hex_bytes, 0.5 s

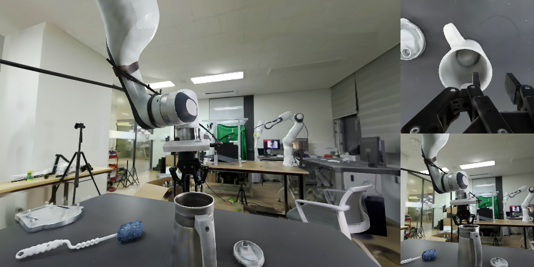R -32 164 488, 6 100 0, -99 6 9, 37. Camera 344, 0 -8 100, 100 -1 0

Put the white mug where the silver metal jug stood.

7CB80585B8027FD7BA95E
